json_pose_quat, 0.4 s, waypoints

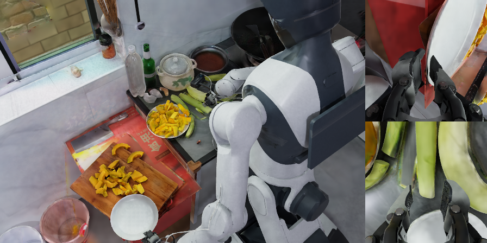R 393 5 69, 46 12 -88, 30 -95 3, 42. L 80 551 -100, 76 4 -65, 65 3 76, 6. Camera -392 706 1326, 48 -35 -80, -58 -81 0
{"right": {"position": [0.393, 0.005, 0.069], "rotation": [0.022, -0.958, -0.153, -0.243], "gripper": 0.042}, "left": {"position": [0.080, 0.551, -0.100], "rotation": [0.286, 0.627, 0.659, 0.302], "gripper": 0.006}}

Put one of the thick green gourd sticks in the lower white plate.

{"right": {"position": [0.397, 0.006, 0.025], "rotation": [0.021, -0.959, -0.153, -0.240], "gripper": 0.041}, "left": {"position": [0.073, 0.550, -0.092], "rotation": [0.287, 0.627, 0.658, 0.303], "gripper": 0.022}}
